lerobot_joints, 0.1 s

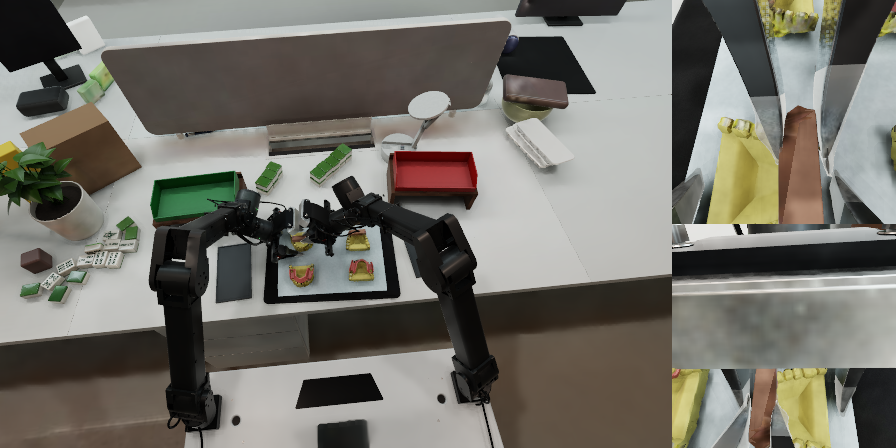R joints 28 127 94 -24 -46 -44, 399 51 62, -1 81 -59, 100 -4 -8, 14. L joints -13 129 89 -36 49 74, 416 78 17, -2 -78 -63, -100 3 -1, 76. Camera -86 -1 887, 53 -3 -84, -9 -100 -2
{"right_j1.pos": 28.4, "right_j2.pos": 127.3, "right_j3.pos": 93.9, "right_j4.pos": -23.9, "right_j5.pos": -45.9, "right_j6.pos": -43.8, "right_grip.pos": 16, "left_j1.pos": -12.6, "left_j2.pos": 128.7, "left_j3.pos": 88.6, "left_j4.pos": -35.7, "left_j5.pos": 49.0, "left_j6.pos": 73.9, "left_grip.pos": 87}

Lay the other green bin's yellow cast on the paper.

{"right_j1.pos": 28.3, "right_j2.pos": 128.0, "right_j3.pos": 94.4, "right_j4.pos": -23.9, "right_j5.pos": -47.5, "right_j6.pos": -43.4, "right_grip.pos": 11, "left_j1.pos": -12.1, "left_j2.pos": 127.8, "left_j3.pos": 88.9, "left_j4.pos": -37.7, "left_j5.pos": 51.3, "left_j6.pos": 74.7, "left_grip.pos": 87}
